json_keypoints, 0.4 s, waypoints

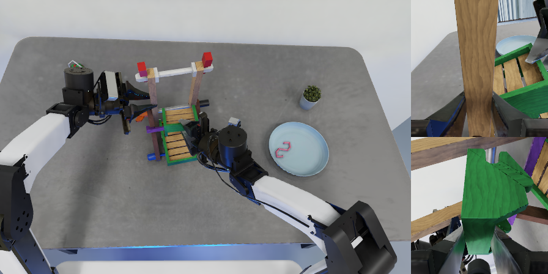R 392 4 185, 68 67 -28, -32 -7 -94, 24. L 453 92 204, 28 -93 -25, -95 -24 -19, 24. Camera 3 -1 842, 48 -7 -88, -1 -100 8
{"right": {"points": [309.6, -76.5, 218.4, 398.6, 5.9, 205.3, 384.5, 2.9, 164.0]}, "left": {"points": [419.6, 202.8, 234.0, 432.1, 86.3, 200.0, 474.0, 96.7, 208.3]}}

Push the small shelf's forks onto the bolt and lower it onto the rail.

{"right": {"points": [307.7, -75.7, 217.0, 390.3, 8.1, 191.2, 383.6, 6.5, 172.4]}, "left": {"points": [419.7, 202.6, 233.9, 443.7, 88.9, 202.2, 462.8, 93.7, 206.0]}}
